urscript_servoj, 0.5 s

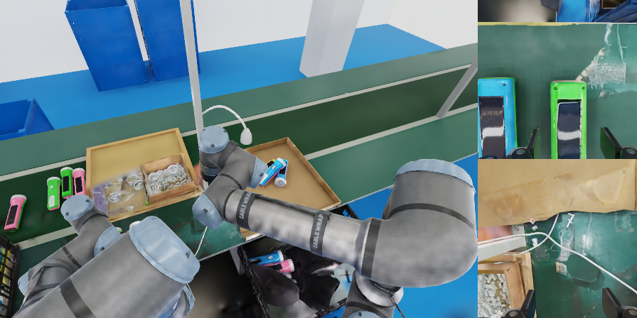R joints -33 -98 -100 -60 81 129, 467 89 238, 25 9 -96, -93 -27 -26, 66. L joints -43 -78 -143 -46 90 -154, 315 448 65, 3 3 -100, -35 94 1, 60. Camera -98 24 962, 70 -4 -72, -4 -100 1
servoj([-0.5792, -1.7098, -1.7405, -1.0446, 1.4139, 2.2552]) # right
rq_move(62) # right
servoj([-0.7473, -1.3699, -2.4986, -0.7988, 1.5659, -2.6856]) # left
rq_move(82) # left

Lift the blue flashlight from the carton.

servoj([-0.8096, -1.6110, -2.0157, -0.7975, 1.5348, 1.7920]) # right
rq_move(63) # right
servoj([-0.7473, -1.3710, -2.4986, -0.7981, 1.5659, -2.6856]) # left
